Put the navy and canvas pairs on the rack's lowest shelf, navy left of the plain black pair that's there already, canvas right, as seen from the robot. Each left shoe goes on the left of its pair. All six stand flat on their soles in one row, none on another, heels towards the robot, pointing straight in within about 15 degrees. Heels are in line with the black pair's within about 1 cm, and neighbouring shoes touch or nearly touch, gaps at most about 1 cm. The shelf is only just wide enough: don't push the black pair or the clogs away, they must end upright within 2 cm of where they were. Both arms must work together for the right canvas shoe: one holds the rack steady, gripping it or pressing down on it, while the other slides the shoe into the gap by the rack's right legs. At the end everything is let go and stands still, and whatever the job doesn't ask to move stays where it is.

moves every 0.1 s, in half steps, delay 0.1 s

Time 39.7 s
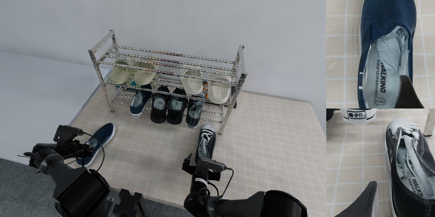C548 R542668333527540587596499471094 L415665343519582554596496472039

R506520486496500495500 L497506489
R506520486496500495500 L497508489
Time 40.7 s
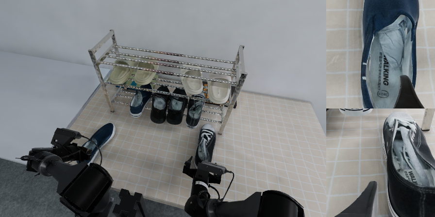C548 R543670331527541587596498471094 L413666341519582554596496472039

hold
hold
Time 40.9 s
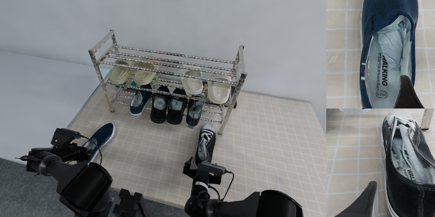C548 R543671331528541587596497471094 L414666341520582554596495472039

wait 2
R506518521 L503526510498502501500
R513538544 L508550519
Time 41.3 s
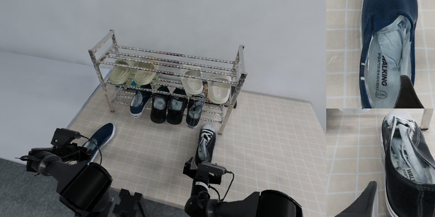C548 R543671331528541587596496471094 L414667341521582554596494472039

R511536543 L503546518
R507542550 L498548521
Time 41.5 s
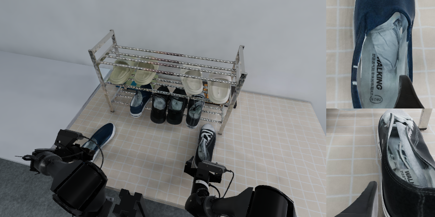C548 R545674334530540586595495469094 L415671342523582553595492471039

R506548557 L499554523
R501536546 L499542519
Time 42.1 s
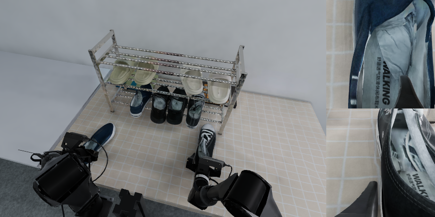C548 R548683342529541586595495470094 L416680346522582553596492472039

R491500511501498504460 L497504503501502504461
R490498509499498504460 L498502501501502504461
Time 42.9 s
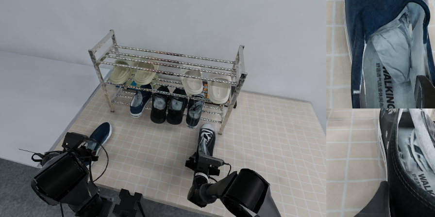C548 R548684344529541586595496470076 L416681346522582553596492472010

R492470473 L512436492502502501491
R494460466502498501490 L524414497506506500491
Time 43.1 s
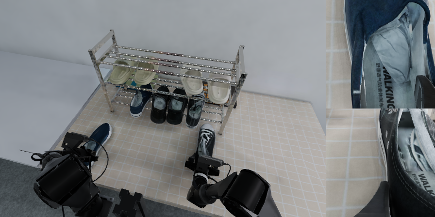C548 R547683343528543586595496470076 L416679345522583552596492472010

R500460473 L521426502508504500491
R508444471508500498490 L530434531506504500491
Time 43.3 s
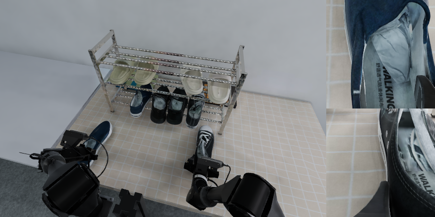C548 R545682340527545585596497472076 L418673344523582552595491471010

R511428467510500497490 L541436559506504500491
R515418475510498497490 L540436578507502502491
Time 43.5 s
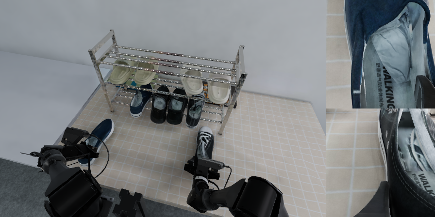C548 R545680337526546585596497472076 L422670346526582551594490469010

R520418484510498497490 L532440580507498504491
R521426492509498495490 L521448577508496506491
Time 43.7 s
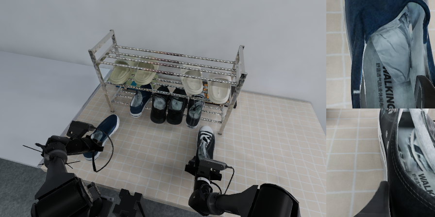C548 R545675335524546585596498474076 L427666351528582550594488467010

R517444495509500495490 L509460558507496504491
R519450501509500495490 L507462550509496503491
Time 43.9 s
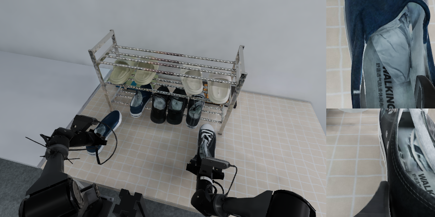C548 R546671335523546586597498475076 L429664356528582550594488467010

R520452503509500495490 L506462548510498505491
R520452504509500495490 L506460548510498505491
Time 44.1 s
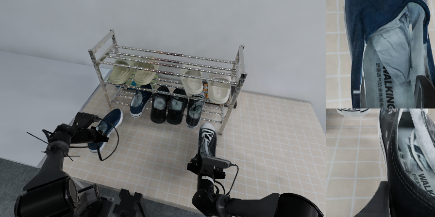C548 R546669334523546586597498476076 L431663358528582549594487468010

R521454506509502495490 L501462546512498507491
R520458504510502497490 L500464542512498507491
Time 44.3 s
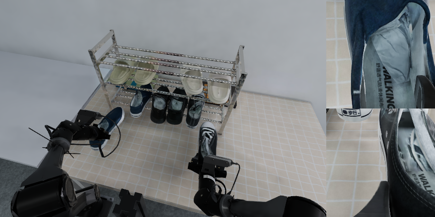C548 R547667335522545586597497476076 L432662360528583549594487467010

R516460506510502497490 L499466538512498507491
R514460506510502497490 L498464536512498505491
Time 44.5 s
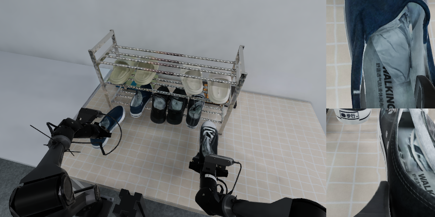C548 R547665335522545586597497477076 L433661362528583548594487467010

R514462506510502497490 L496464537512498505491
R514460506510502497490 L496464537514498506491
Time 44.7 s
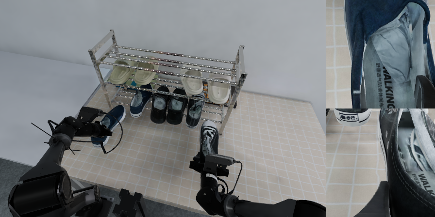C548 R548665335522546586597497477076 L433661363528583548594487467010

R512462507510502499490 L496466535514498506491
R511464507510502499490 L494468529514496506491
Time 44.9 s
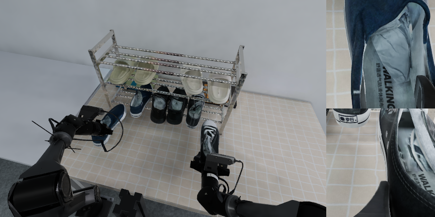C548 R548664335522546586597496477076 L434661364529583548594487467010

R508468506510502499490 L491468526514496506491
R508470506510502499490 L490468524514498506491
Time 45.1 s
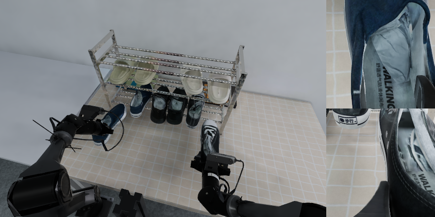C548 R549663335522546586597496478076 L434661365528583548594487467010

R508470506510502499490 L490468524514498506491
R508470506510504499490 L490468524514498506491
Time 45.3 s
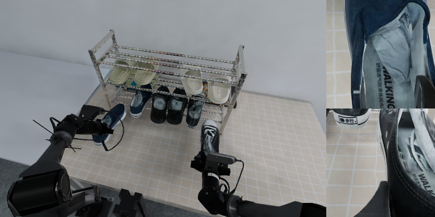C548 R549663335522546586597496478076 L434661365528583548594487468010

R508474506510504499490 L490468522514498504491
R506480505508502500490 L491474519512498505491
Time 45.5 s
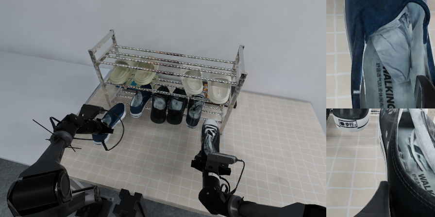C548 R549662335522544587597497477076 L434659366528582550594488467010

R503486503 L493482511507500504491
R499492502 L497488505
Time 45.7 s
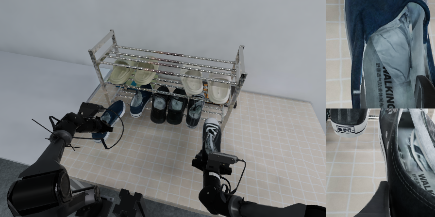C548 R550660335523543587597497476076 L433658367526581552594490468010

R499496502 L498494501
hold
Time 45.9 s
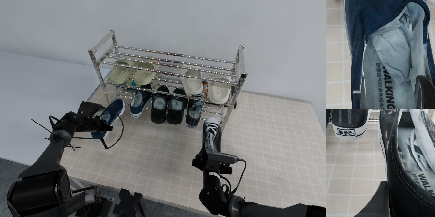C548 R550660336523542588597497476076 L433657368526581553594491468010

hold
hold
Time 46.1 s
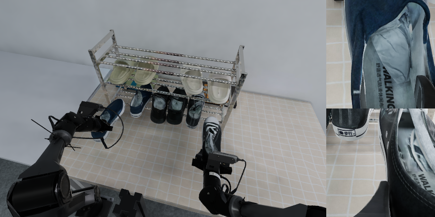C548 R550660336523542588597497477076 L433657368526581553594491468010

hold
L509500529
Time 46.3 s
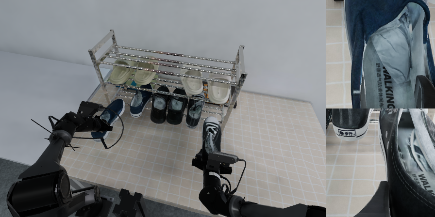C548 R550660336523542588597497477076 L433657368526581553594491467010

L517500557
L518502568
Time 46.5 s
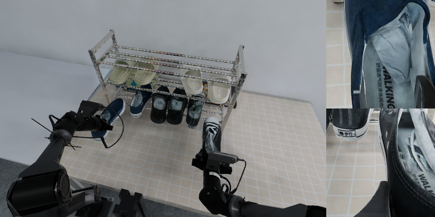C548 R550660336523542588597497477076 L434656370526581553594492466010

L520504573
L521506577497496497491
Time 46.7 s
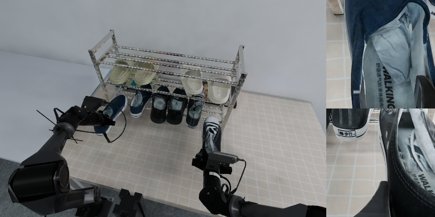C548 R550660336523542588597497477076 L435656376526581553594492466010

L522506575
L523508577
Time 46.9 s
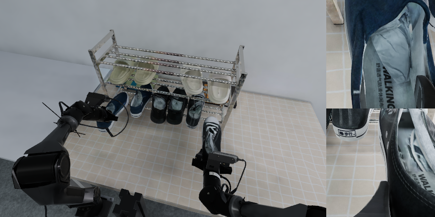C548 R550660336523542588597497477076 L437656382526581553594492466010

L524508580
L527508584
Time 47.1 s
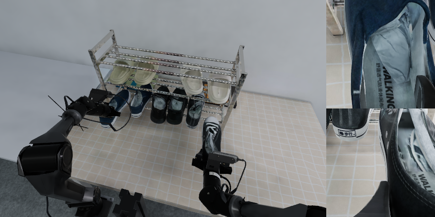C548 R550660336523542588597497477076 L439657389526581552594491467010

L528508586502496499491
L526510582
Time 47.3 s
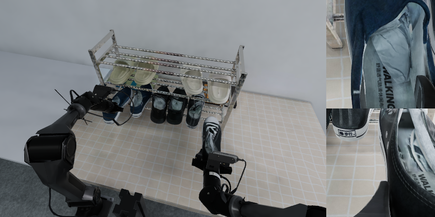C548 R550660336523542588597497477076 L441657396526581552594491467010

L524510572504498499491
L516506545
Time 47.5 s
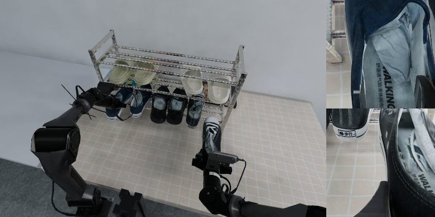C548 R550660336523542588597497477076 L443658402526581553594491467010

L513506538504498499491
L515506535
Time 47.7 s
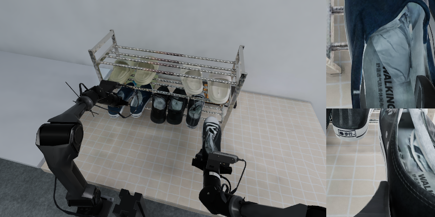C548 R550660336523542588597497477076 L444659406526581553594491467010

L515508537504498499491
L512508532
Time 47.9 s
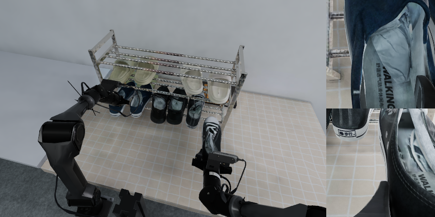C548 R550660336523542588597497477076 L445660408526580553594491467010

L510506526504498499491
L509506522
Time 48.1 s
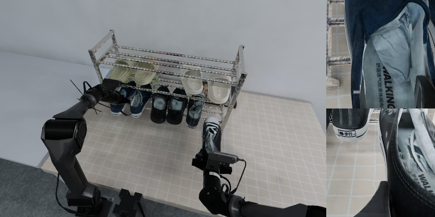C548 R550660336523542588597497477076 L446661411526580554594491467010

L510506520
L510508520
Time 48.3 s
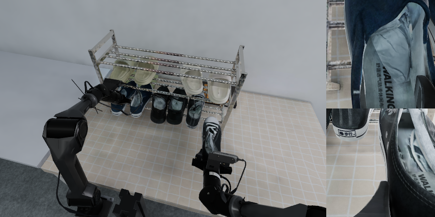C548 R550660336523542588597497477076 L446661412526580554594491467010

L510510518
L508506514
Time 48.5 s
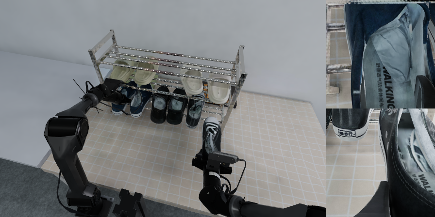C548 R550660336523542588597497477076 L446662413526580554594492467010

L507502510
L507500508
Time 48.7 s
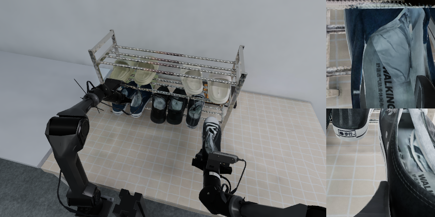C548 R550660336523542588597497477076 L447663414526580554594492467010

L506500507
L506500505
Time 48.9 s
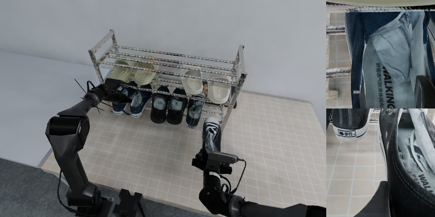C548 R550660336523542588597497477076 L447663414526580554594492467010

L503500503
hold
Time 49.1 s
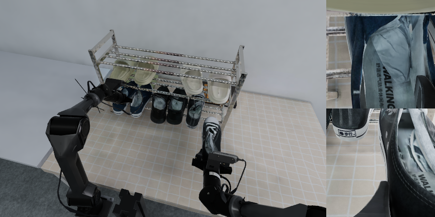C548 R550660336523542588597497477076 L447663415526580555594491467010

hold
hold
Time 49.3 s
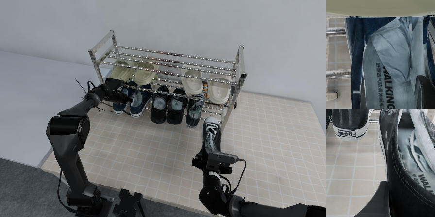C548 R550660336523542588597497477076 L447663415526579555594491467010

hold
L500500500502500499515
L502500499502500499515
